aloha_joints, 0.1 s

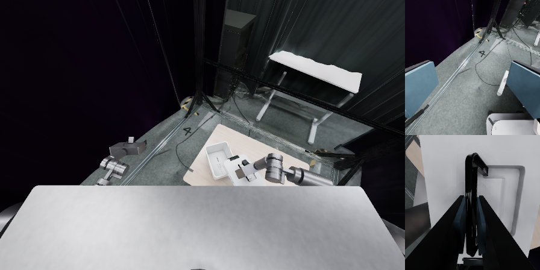R joints 117 -71 19 100 29 -82 -133, 296 -240 247, 10 14 -98, 39 -92 -9, 10. L joints -79 -90 106 -99 20 43 -24, 476 397 265, 73 -1 -68, 0 -100 1, 82. Torso joints 148. Base. Camera 75 -2 989, 53 -1 -85, 0 -100 1
[-1.372, -1.576, 1.858, -1.724, 0.356, 0.750, -0.421, 1.00, 2.050, -1.243, 0.330, 1.746, 0.509, -1.427, -2.316, 0.12, 0.148, 0.000, 0.000, 0.000]

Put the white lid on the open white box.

[-1.372, -1.576, 1.858, -1.724, 0.356, 0.750, -0.421, 1.00, 2.169, -1.357, 0.211, 1.556, 0.572, -1.347, -2.233, 0.00, 0.148, 0.000, 0.000, 0.001]
